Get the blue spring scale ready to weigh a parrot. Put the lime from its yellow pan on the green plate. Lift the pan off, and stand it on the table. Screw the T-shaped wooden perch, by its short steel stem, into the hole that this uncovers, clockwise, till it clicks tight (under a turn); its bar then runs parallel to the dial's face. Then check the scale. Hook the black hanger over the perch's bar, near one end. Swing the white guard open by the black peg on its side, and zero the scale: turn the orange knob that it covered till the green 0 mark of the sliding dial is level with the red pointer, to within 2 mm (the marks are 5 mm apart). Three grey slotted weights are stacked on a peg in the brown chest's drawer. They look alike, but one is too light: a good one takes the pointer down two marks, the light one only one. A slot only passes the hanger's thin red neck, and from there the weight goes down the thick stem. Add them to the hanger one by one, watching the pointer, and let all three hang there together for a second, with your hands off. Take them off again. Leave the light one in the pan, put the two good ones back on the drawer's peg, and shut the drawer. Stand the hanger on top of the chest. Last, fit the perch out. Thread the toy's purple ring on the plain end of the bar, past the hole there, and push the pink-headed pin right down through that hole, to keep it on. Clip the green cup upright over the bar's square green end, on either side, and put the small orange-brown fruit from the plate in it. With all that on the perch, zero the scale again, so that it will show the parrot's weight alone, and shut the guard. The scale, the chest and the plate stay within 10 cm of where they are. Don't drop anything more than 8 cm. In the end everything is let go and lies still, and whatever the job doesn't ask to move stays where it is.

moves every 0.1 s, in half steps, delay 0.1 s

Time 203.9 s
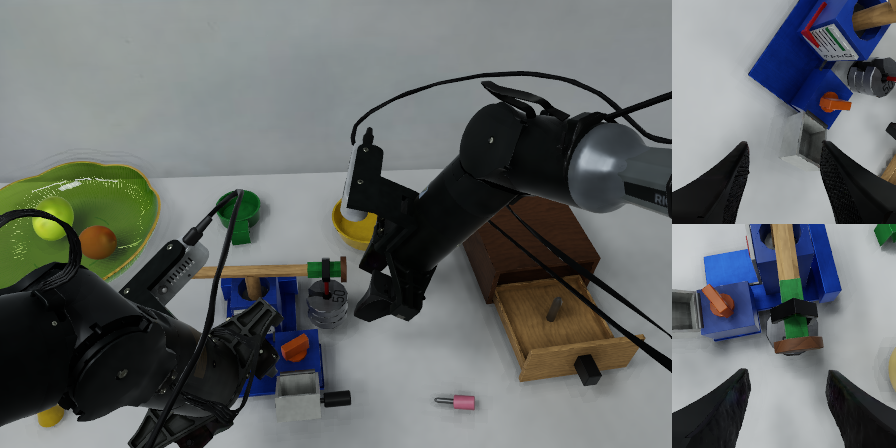C546 R502620340451587507513499599055 L477616310520592535567461563049

hold
hold
hold
hold
hold
hold
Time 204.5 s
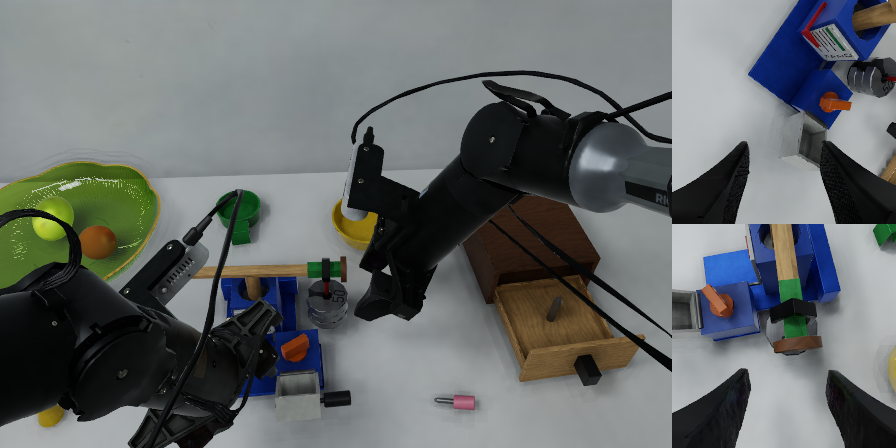C546 R502620340451587508513499599055 L477616310520592535567461563049

hold
hold
hold
hold
hold
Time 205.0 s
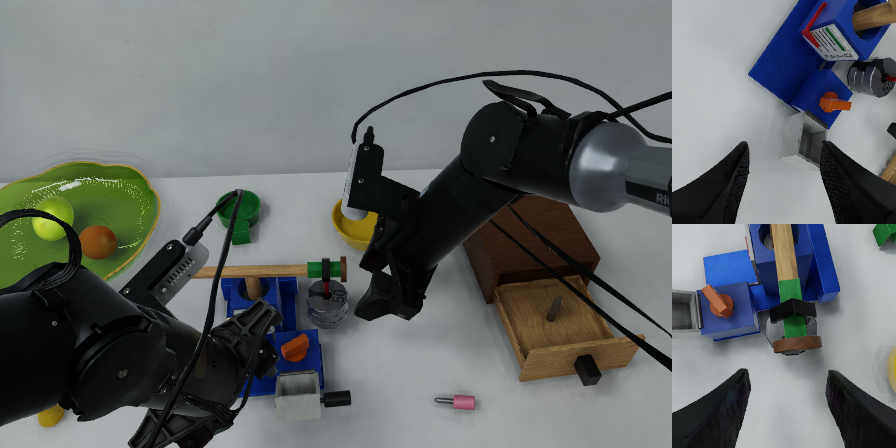C546 R502620340451587508513499599055 L477616310520592535567461563049

hold
hold
hold
hold
hold
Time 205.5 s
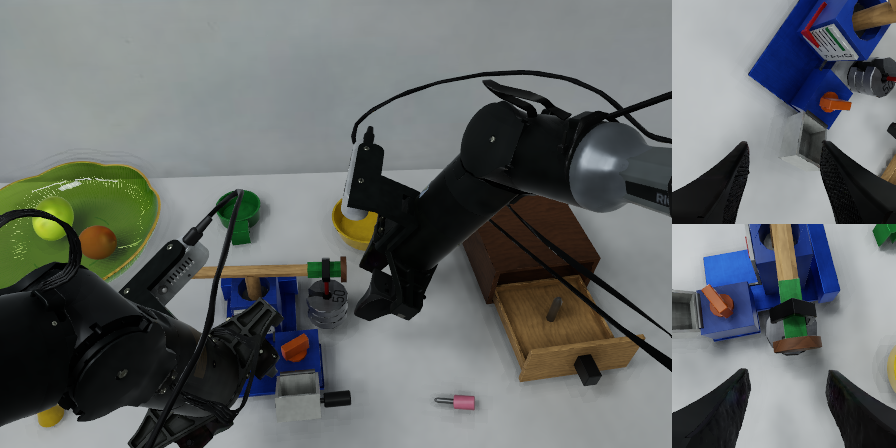C546 R502620340451587508513499599055 L477616310520592535567461563049

hold
R485510502
R472518504500498500500
R469520505
R466522506
R466520506
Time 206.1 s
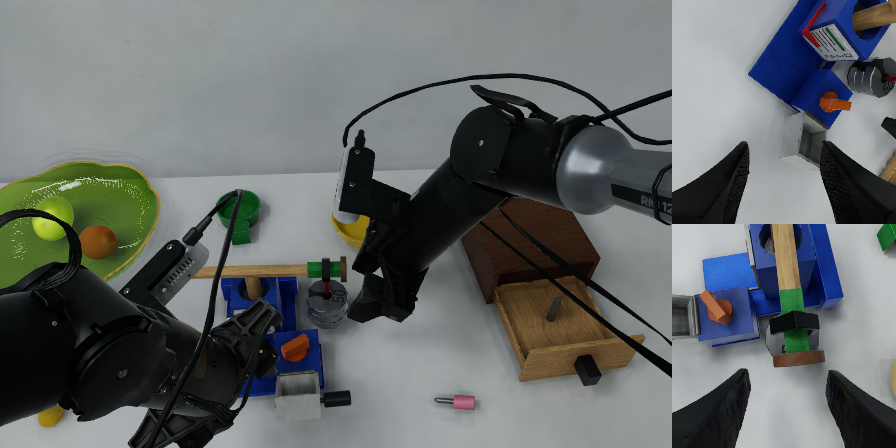C546 R500621340451587507512499599055 L477616310520592535567461563049

R468518507
R471516506
R476514505
R478512506
R476510505
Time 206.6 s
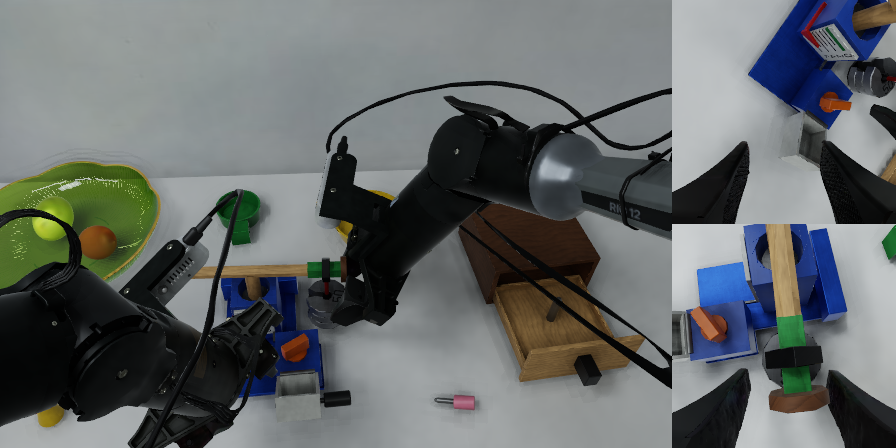C546 R496623341450587507512499599055 L477616310520592535567461563049

R474510505
R476510505
R484510504
R491512504
R493510503
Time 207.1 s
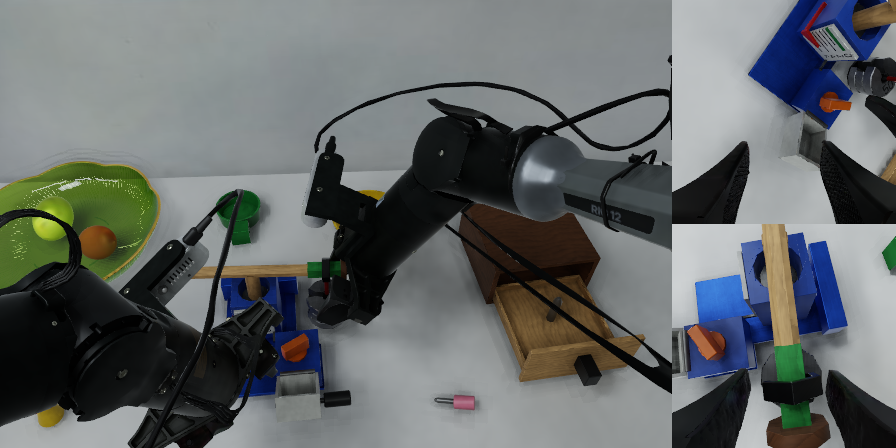C546 R493623341450586507513500599055 L477616310520592535567461563049

R496510502
R496510502
R493510503
R495510504
R495510501
R495510501
R496510502
R496510502
R495510501
R495510501
R496510502
R496510502
R496510502
R496510502
R495510501
R495508501
R496504502
R498502503
hold
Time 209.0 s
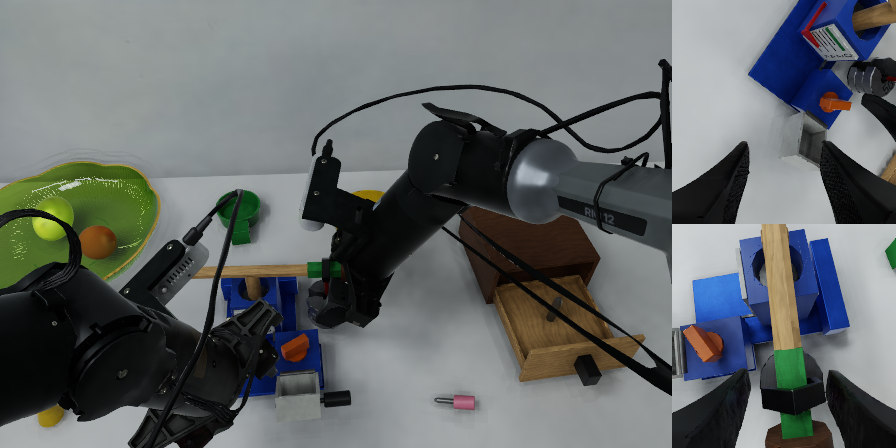C546 R492624341450587507512499599055 L477616310520592535567461563049

hold
hold
hold
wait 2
R498500499500500500495
R498500499500500500495
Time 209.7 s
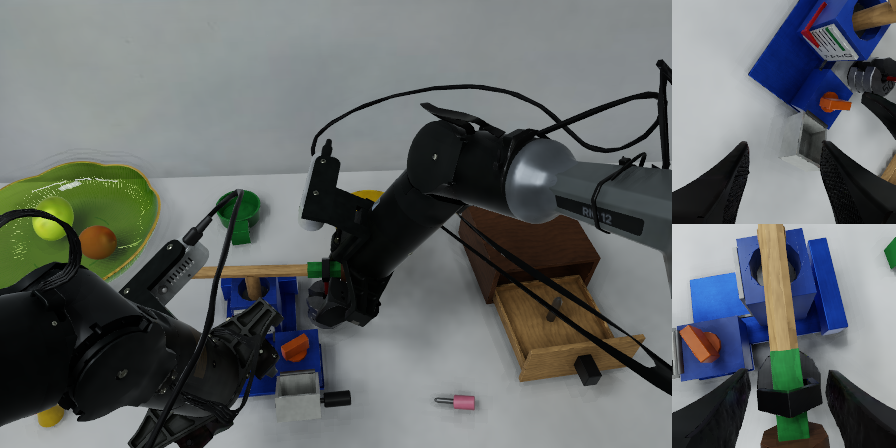C546 R492625342451587507512499599054 L477616310520592535567461563049

R498500499500500500492
R500500500500500500492
R500500500500500500492
R500500500500500500492
R500500500500500500492
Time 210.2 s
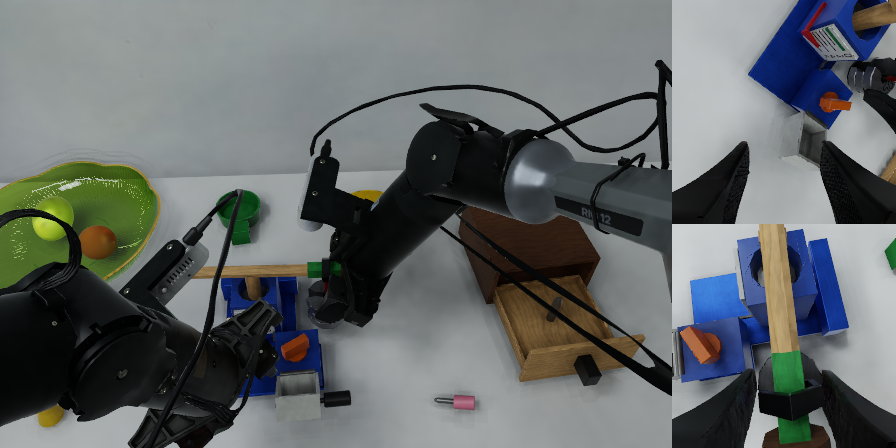C546 R492625342451587507512499599045 L477616310520592535567461563049

R500500500500500500492
R500500500500500500495
R500500500500500500495
R500490500500500500506
R501478498
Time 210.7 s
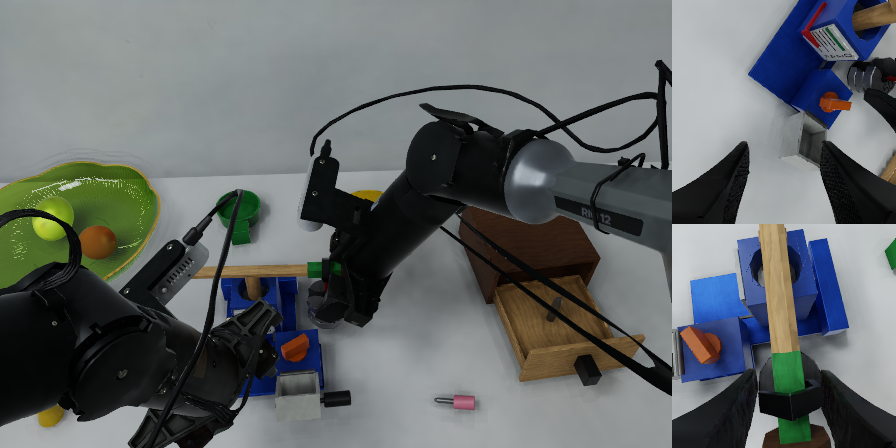C546 R492625342451587507512499599044 L477616310520592535567461563049

R501468498
R500460496
R500456496
R501456494
R501466494
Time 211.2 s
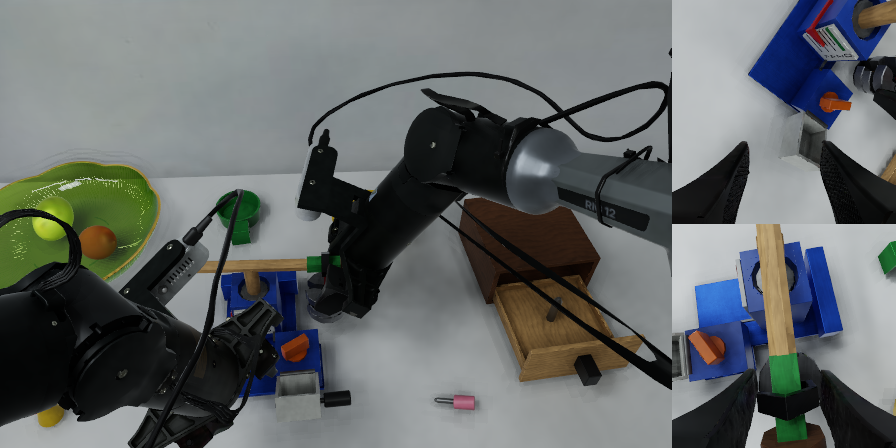C546 R492621342452587507513499599044 L477616310520592535567461563049

R502474497
R502480497
R501482498
R501484498
R501484498
R502484497
R502484497
R502484497
R502484497
R502484497
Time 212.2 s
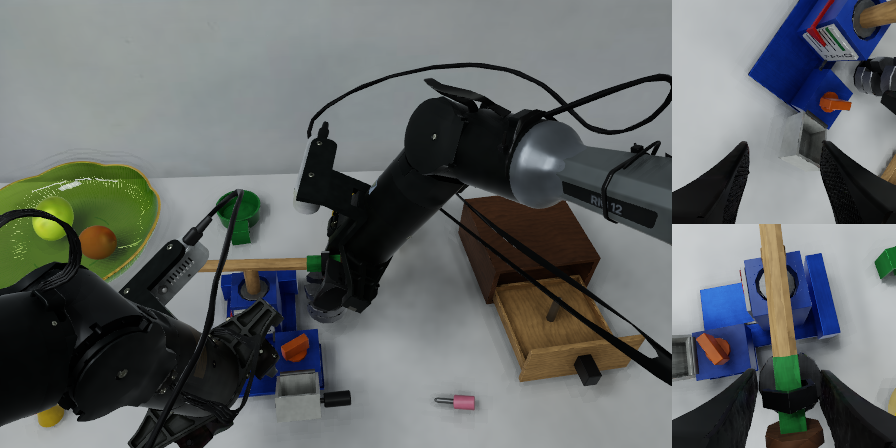C546 R492619342451587507512499599044 L477616310520592535567461563049

R503488499
R503492499
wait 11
R502500501
R504500500
R510502499
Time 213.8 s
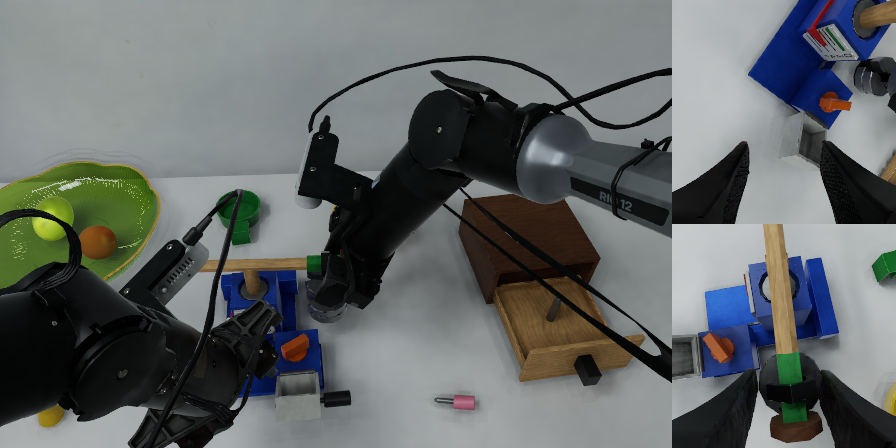C546 R492617341451587507512499599044 L477616310520592535567461563049

R513502498
R516504496
R512506495
R507506497
R501506498
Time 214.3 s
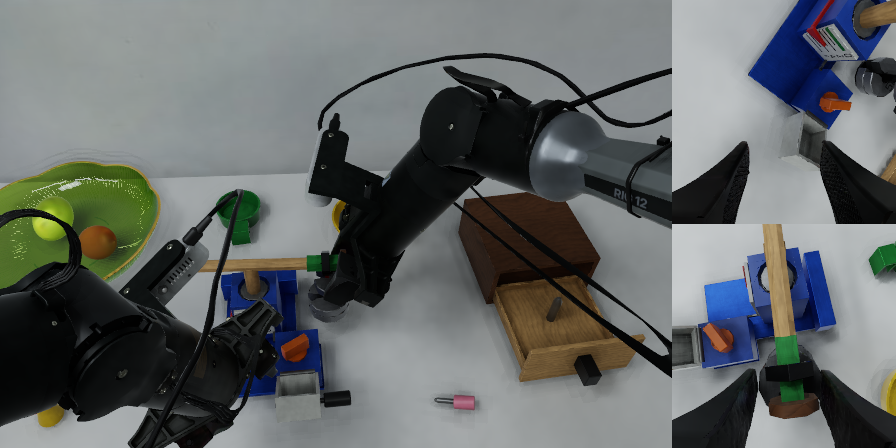C546 R495617341451587507513498599044 L477616310520592535567461563049

R501504498
R499504497
R499504497
R499504497
R499504497
R499504497
R501504498
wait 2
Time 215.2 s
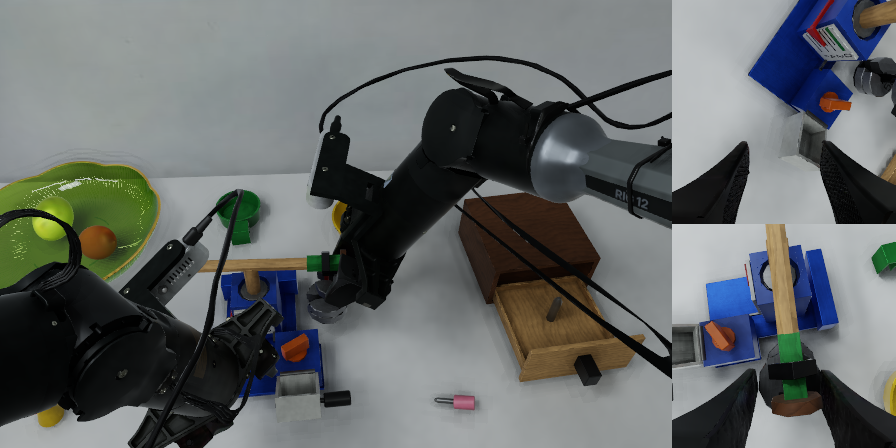C546 R495617341451587507512499599044 L477616310520592535567461563049

hold
hold
R512502500
R526502499
R544500496500504500500
R556498496500508500500
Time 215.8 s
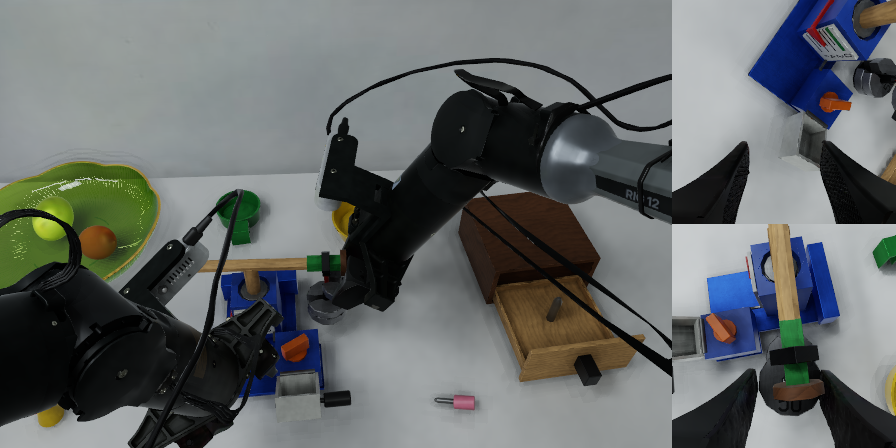C546 R498617340451587507512499599044 L477616310520592535567461563049

R574490493501530498500
R588484489499550497500
R596480487499568497500
R601480490499574497500
R607486489500574500500
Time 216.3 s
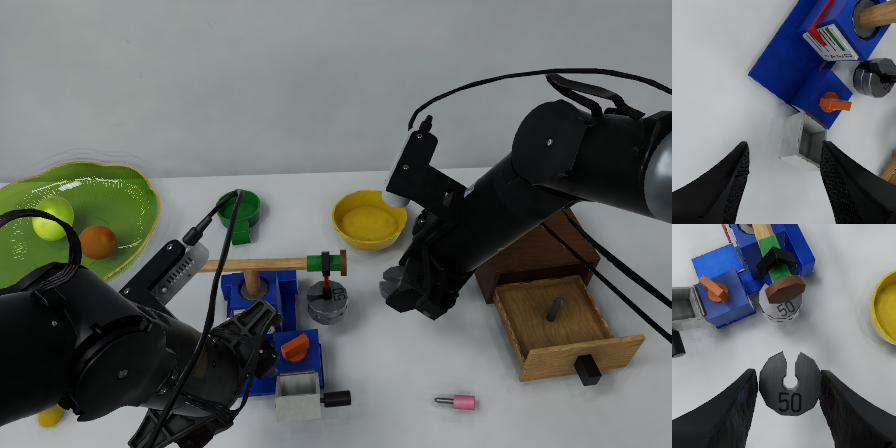C546 R513614337455587519539500592044 L477616310520592535567461563049

R613492490500574500500
R620500490500574500500
R625506488500576500500
R633510488501576498500
R635514487503574499500
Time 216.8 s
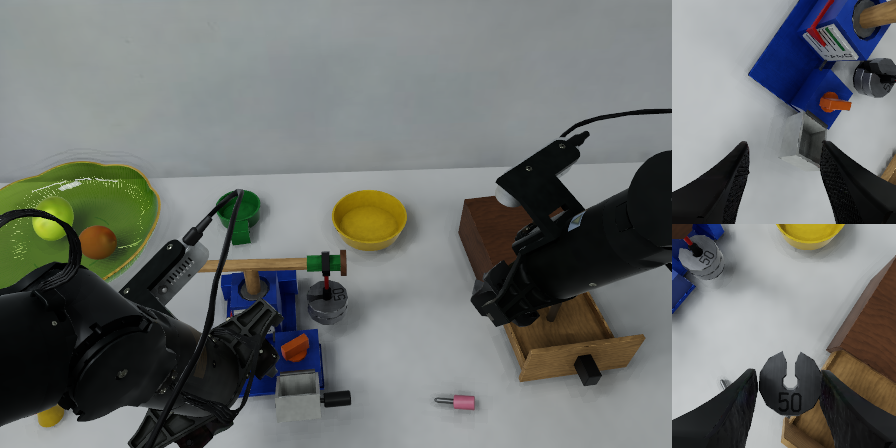C546 R537613334470588538580501560044 L477616310520592535567461563049

R610526491504560500500
R587538494504546500500
R549528499505526499500
R523512504504512498500
R508500507
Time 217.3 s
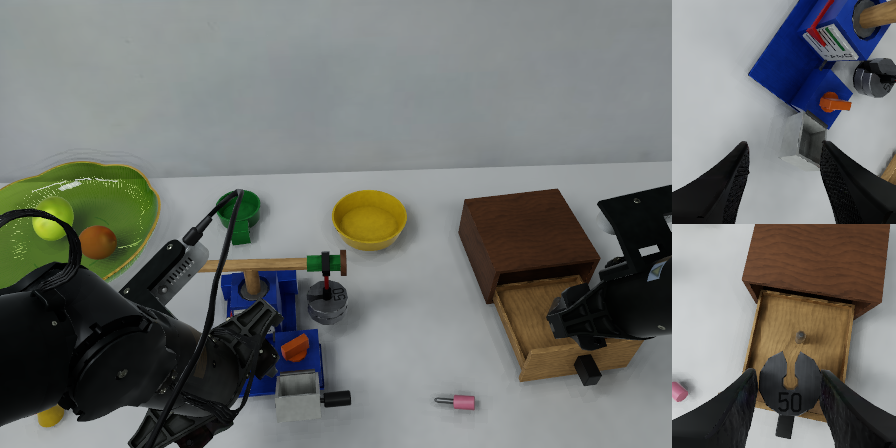C546 R556618331485587547596501528044 L477616310520592535567461563049

R503498507
R503498507
R503498507
R503498507
R503498507
R503498507
R501498505
R500498504
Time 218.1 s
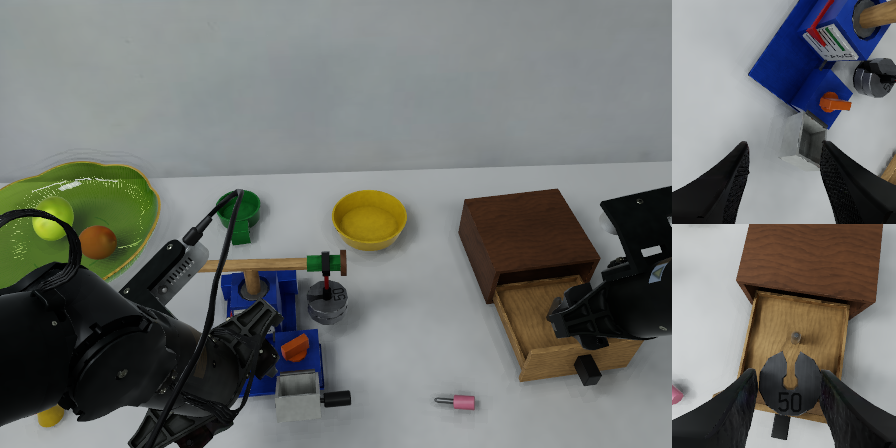C546 R556618332486587548596500528044 L477616310520592535567461563049

hold
hold
hold
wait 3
R496502519
R493504531
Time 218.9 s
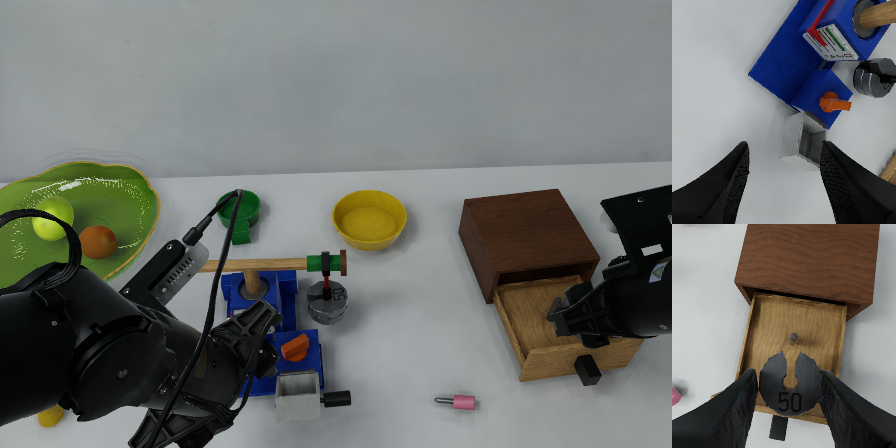C546 R556618332487587548596499527044 L477616310520592535567461563049

R494506526
R495508525
R497510521
R496510523498498499500
R495508520
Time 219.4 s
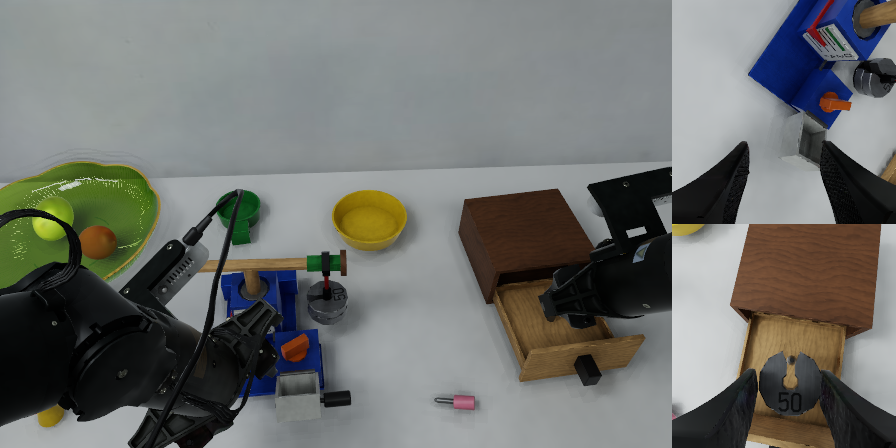C546 R555618338487586548596499527044 L477616310520592535567461563049

R496506514
R498512508
R499518506
R499522506
R498516503
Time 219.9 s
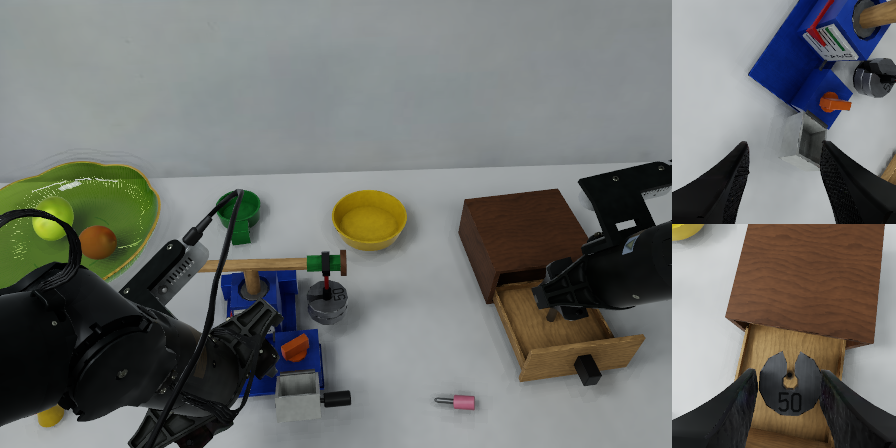C546 R555620340487586549596498528044 L477616310520592535567461563049

R499512502
R498508499
R498508499
R499508497
R499508497
R499508497
R499508497
R499508497
R499508497
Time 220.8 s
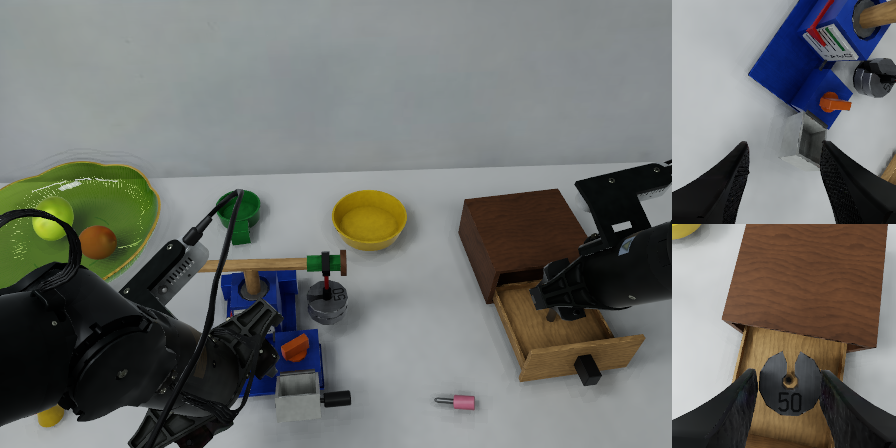C546 R555620341487586549596498529044 L477616310520592535567461563049

R499506497
R499504497
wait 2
R501506498
R502510497
R502514497
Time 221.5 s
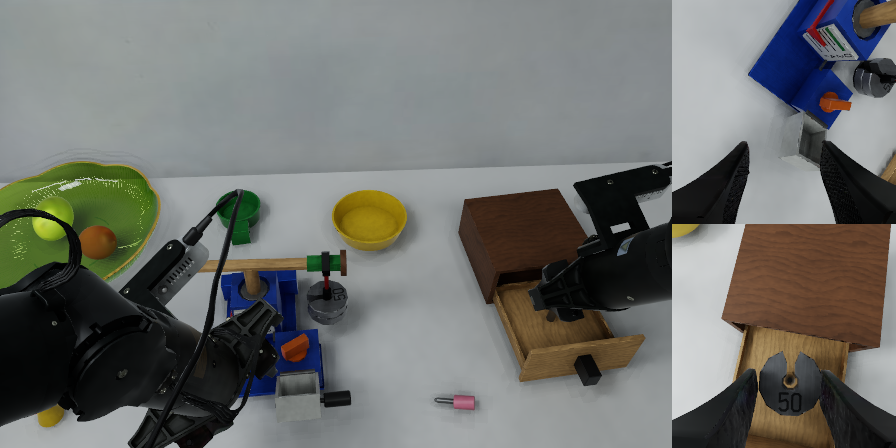C546 R555621341487587548596499528044 L477616310520592535567461563049

R500516496
R501518494
R501518494
R501520494
R501522494
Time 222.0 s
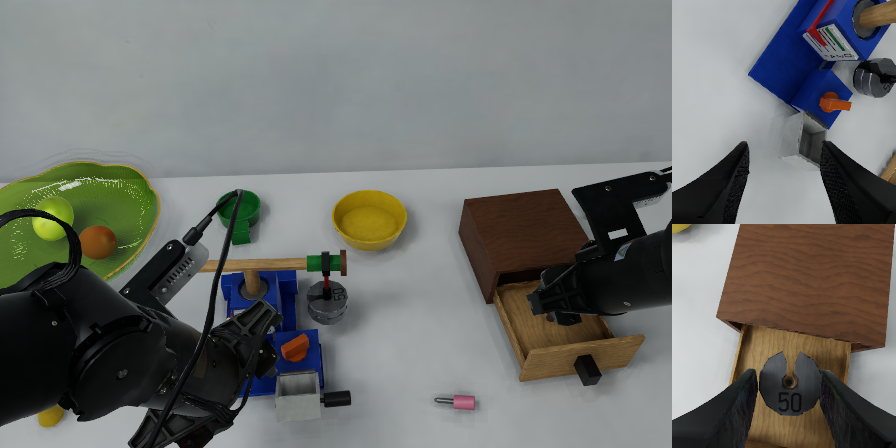C546 R555623341487586549596499528044 L477616310520592535567461563049

R500520496
R501522494
R501522494
R501520494
R501522494
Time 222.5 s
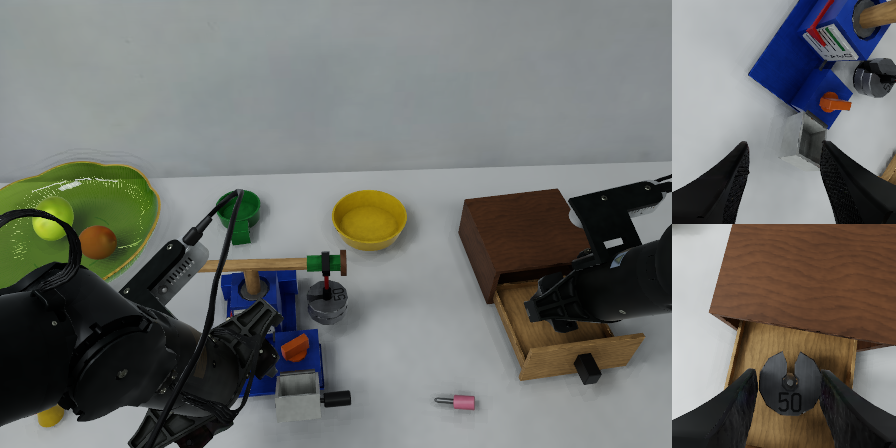C546 R555626341487586549596499528044 L477616310520592535567461563049

R501522494
R501520494
R501514494
R500510493
R500508493
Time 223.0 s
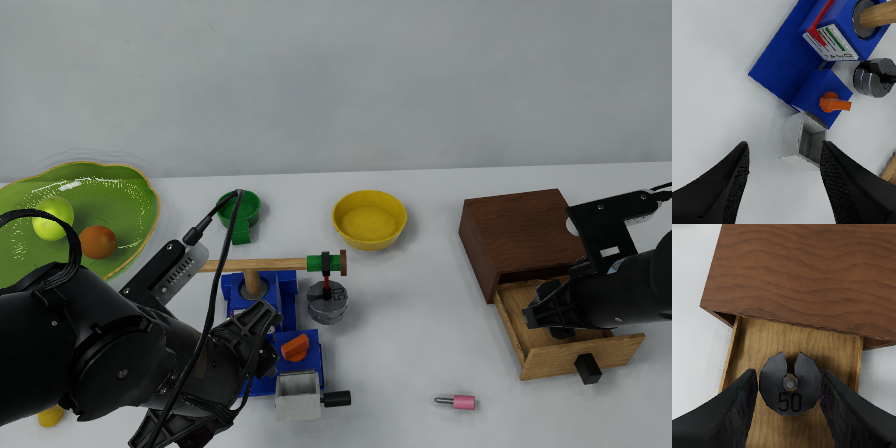C546 R555629341487586549596499528044 L477616310520592535567461563049

R500508493
R500506493
R500506493
R500506493
R500506493
R500506493
R501506494
R500506496
R499506495
R501506494
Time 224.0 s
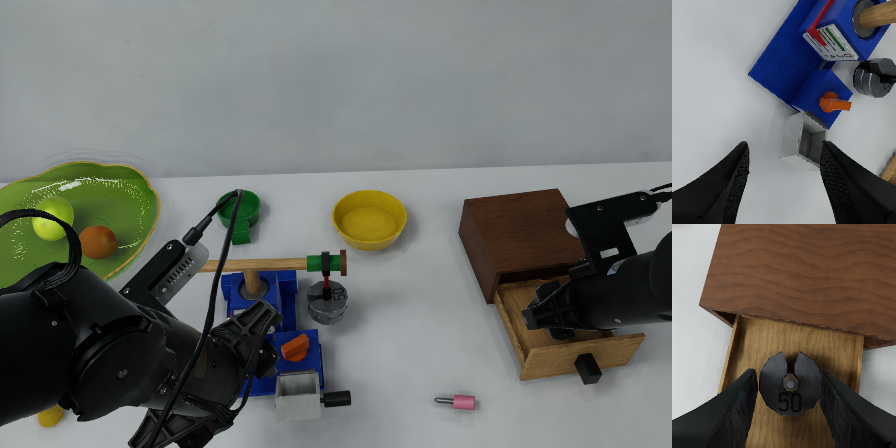C546 R555629341487586549596499528044 L477616310520592535567461563049

R501504494
R499504495
R500504496
R501504494
R500504496
R499504495
R500504496
R501504494
R499504495
R500504496
R501504494
R499504495
R500504496496500500514
R501504494496500500513
R499504495497500501508
R499504495
R500504496
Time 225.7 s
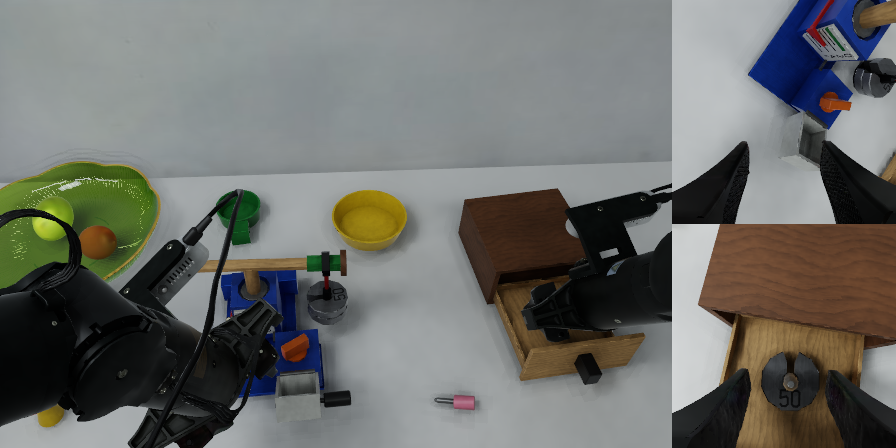C546 R555629341487586549596499528054 L477616310520592535567461563049

R500504496
R500462493
R500418493
R479404497498484499500
R462412501498466499500
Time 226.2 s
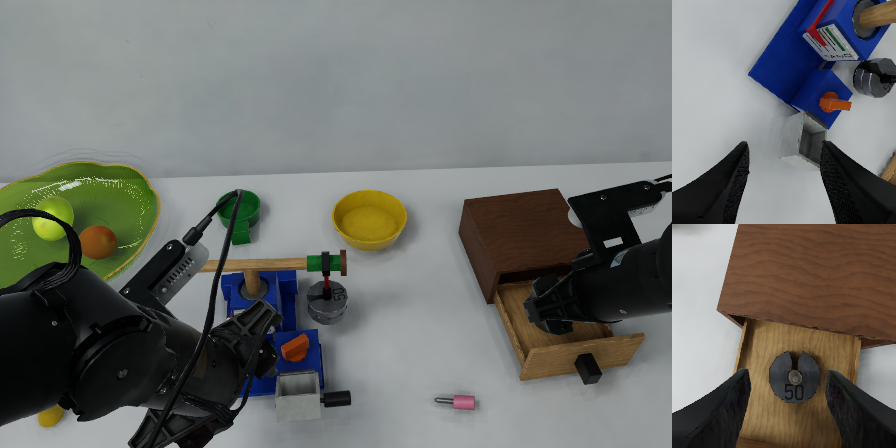C546 R554623341486587548596500529054 L477616310520592535567461563049

R442446500498448499500
R427466498500438500500
R419478499501434503500
R413488497501432503500
R410494498502432504500
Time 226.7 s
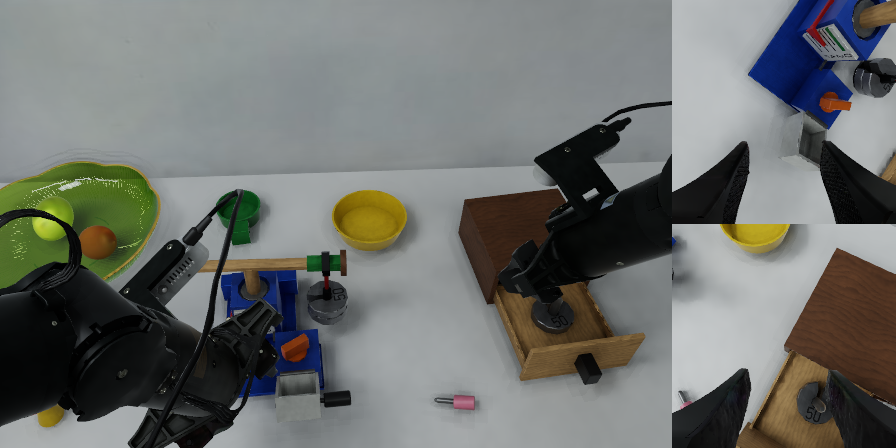C546 R542613342470586541580499560054 L477616310520592535567461563049

R409496497502432504500
R410502495501430505500
R410504495501430505500
R413510495500430504500
R411514494500430504500
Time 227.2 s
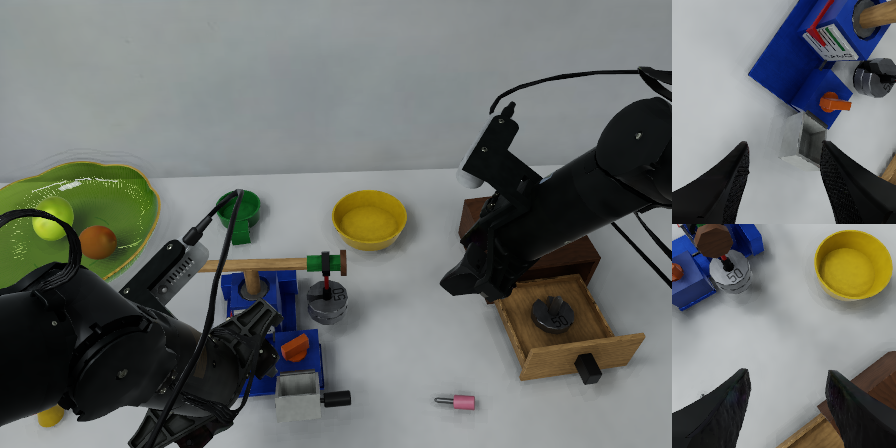C546 R525614343452584525544498590054 L477616310520592535567461563049

R412518492499430506500
R413520490498430508500
R415518491500432512500
R415518491499432513500
R442510489498452511500
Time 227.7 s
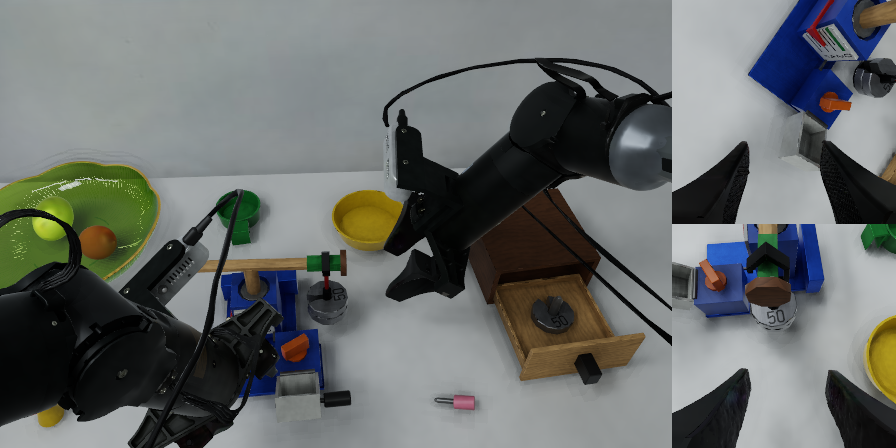C546 R508619345443582502499497600054 L477616310520592535567461563049

R469502486496472507500
R489494484495488504500
R494492487496494502500
R494492490
R496492491
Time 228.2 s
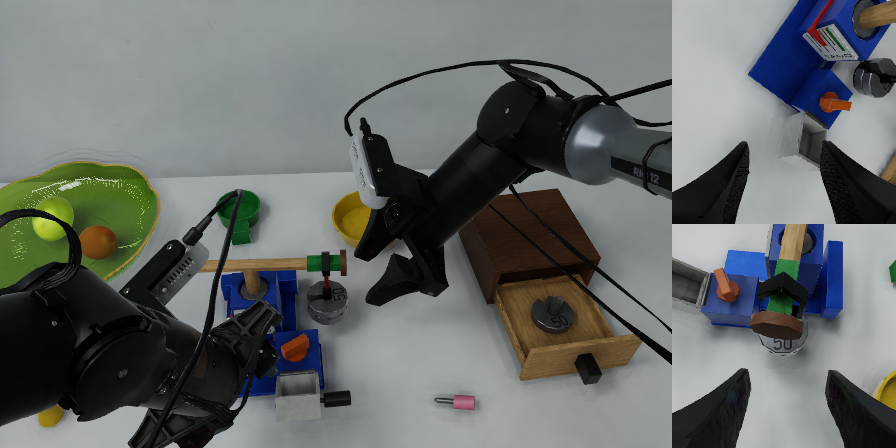C546 R503620345441580493485497599054 L477616310520592535567461563049

R494492490
R494494490
R494494490
R496494491
R494494490
R495494488
R495494488
R495494488
R495494488
R495494488
R496494491
R497496493
R498496499
hold
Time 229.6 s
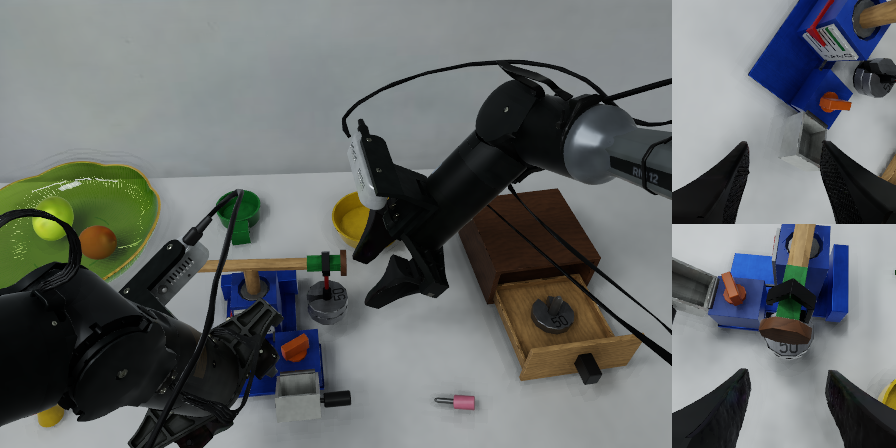C546 R503620343441580491483499599054 L477616310520592535567461563049

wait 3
R483510497
R471518494
R471520494
R472520497
R474518501
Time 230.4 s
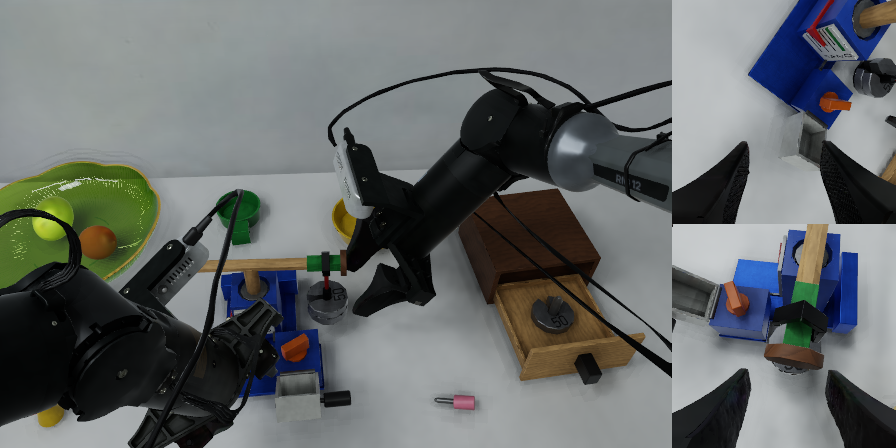C546 R499622341440580489481499598054 L477616310520592535567461563049

R477516503502506501500
R479514504502506501500
R485512505
R487512502
R487510502
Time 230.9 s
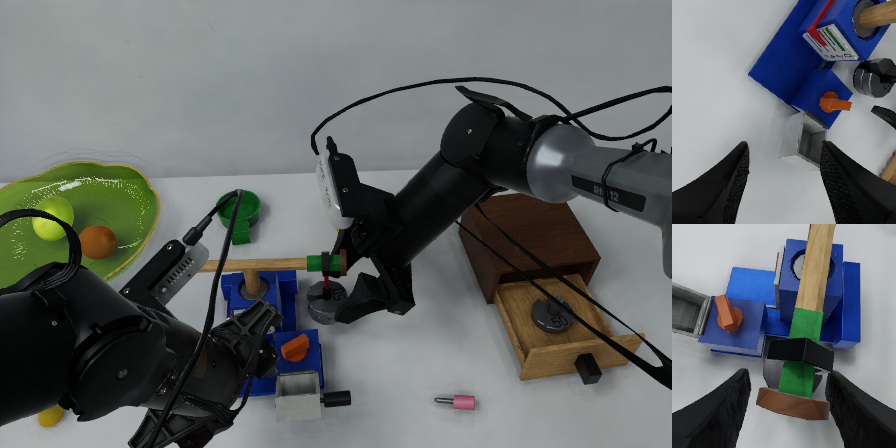C546 R495624341440579490482498598054 L477616310520592535567461563049

R485508502
R485506502
R490506506
R494504506
R499504506
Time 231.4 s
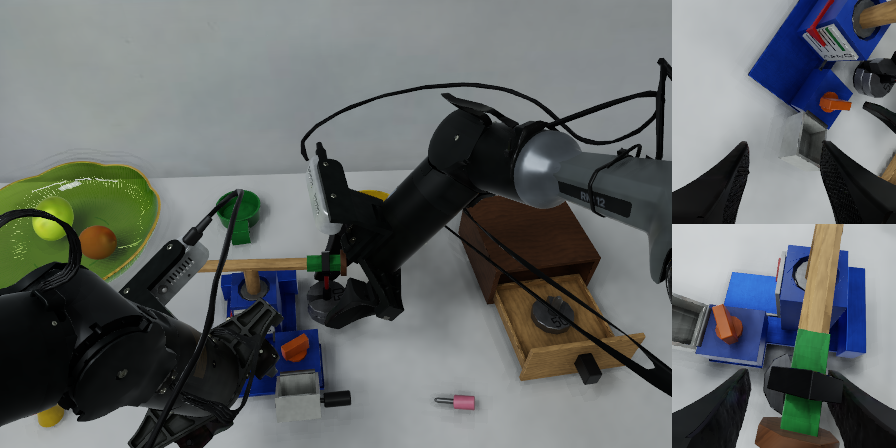C546 R492625340440579490482498598054 L477616310520592535567461563049

R499504506
R500504507
R500504507
R499504506
R499504506
R500502507
R499502506
R499502506
R500502507
R500504507
R500504507
R500504507
R499504506
R500504507
R500504507
R499504506
R500504507
R500502507
R499502506
R500502507
R500502507
R499502506
R500502507
R500502507
R499502506
R500502507
